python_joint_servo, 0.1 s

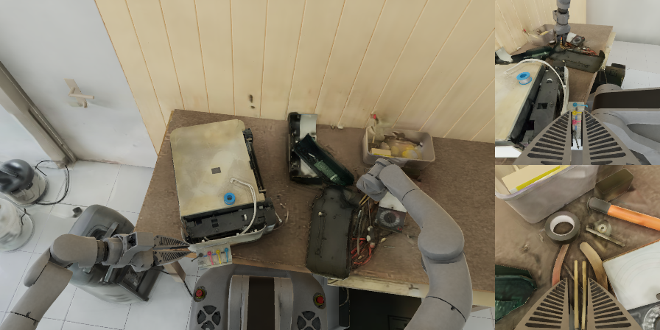R joints 15 -40 -122 -56 160 -18 -46, 661 -401 27, 27 -21 -94, -64 -77 -1, 27. L joints 141 69 -59 -119 -42 8 -62, 337 243 229, 24 -74 -62, -96 -28 -4, 14. Camera 40 49 1277, 50 2 -87, 6 -100 1
right.servo_j([0.267, -0.699, -2.121, -0.980, 2.784, -0.317, -0.799])
right.gripper.move(0.027)
left.servo_j([2.459, 1.205, -1.028, -2.078, -0.740, 0.146, -1.085])
left.gripper.move(0.014)

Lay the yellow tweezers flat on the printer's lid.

right.servo_j([0.229, -0.694, -2.082, -0.949, 2.760, -0.333, -0.808])
